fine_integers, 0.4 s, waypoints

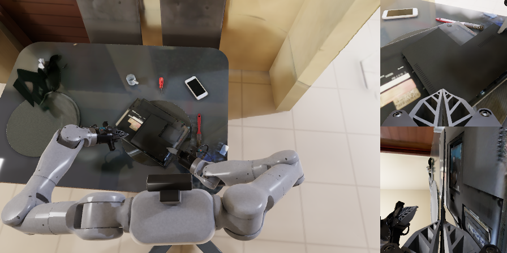R 308 46 91, 57 79 -23, -10 -21 -97, 2. L 374 244 117, 28 -74 -62, -93 -36 0, 0. Camera -38 -47 1188, 39 -1 -92, -3 -100 0
30806,4559,9078,-17495,5283,-4749,186,37398,24430,11651,20155,-13903,9839,0

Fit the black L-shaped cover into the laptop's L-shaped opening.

30824,4613,8656,-17525,5265,-4756,0,37330,24426,11576,20176,-13881,9777,0
